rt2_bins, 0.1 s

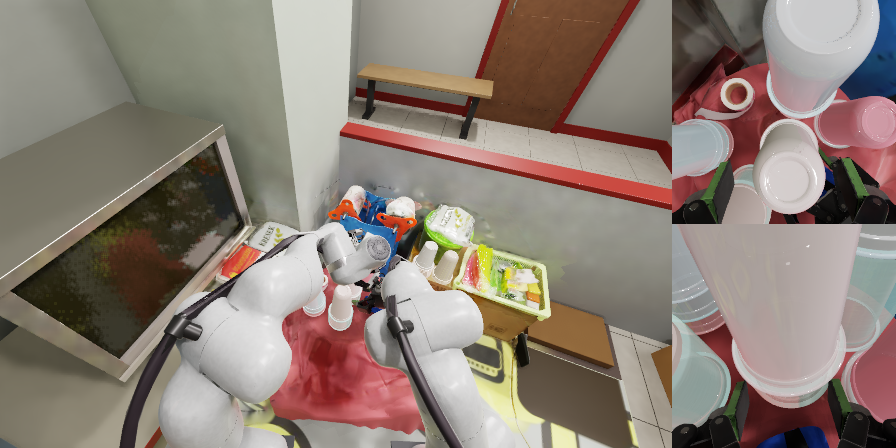R 556 -55 45, 42 70 -57, 85 -52 -1, 71. L 575 -17 216, 43 17 -89, 37 -93 0, 87. Camera -47 26 1111, 69 2 -73, 4 -100 1

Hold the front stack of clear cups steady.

0 128 128 128 128 128 128 52 128 128 128 128 128 128 0
